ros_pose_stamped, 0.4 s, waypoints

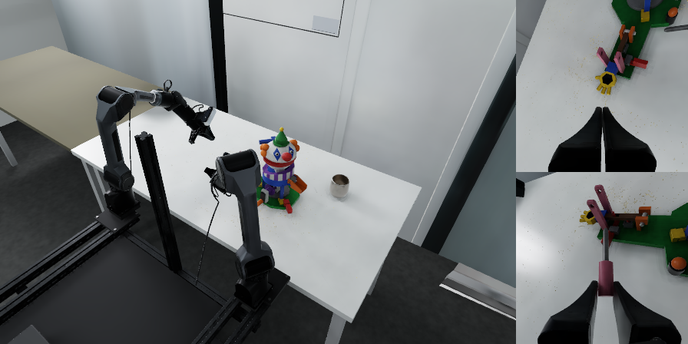R 275 40 96, 61 46 -64, 26 -89 -38, 15. L 391 218 157, 42 -40 -81, -90 -30 -32, 0. Camera -458 -636 948, 63 45 -63, 59 -81 1
right_pose: {position: {x: 0.2755, y: 0.0399, z: 0.0955}, orientation: {x: -0.905, y: -0.055, z: -0.352, w: 0.233}}
right_gripper: {position: 0.0154}
left_pose: {position: {x: 0.3913, y: 0.2176, z: 0.1566}, orientation: {x: 0.748, y: -0.589, z: 0.304, w: 0.027}}
left_gripper: {position: 0.0000}

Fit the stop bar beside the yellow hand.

right_pose: {position: {x: 0.2939, y: 0.0978, z: 0.0994}, orientation: {x: -0.881, y: 0.108, z: -0.342, w: 0.308}}
right_gripper: {position: 0.0000}
left_pose: {position: {x: 0.3917, y: 0.2201, z: 0.1582}, orientation: {x: 0.755, y: -0.575, z: 0.314, w: 0.028}}
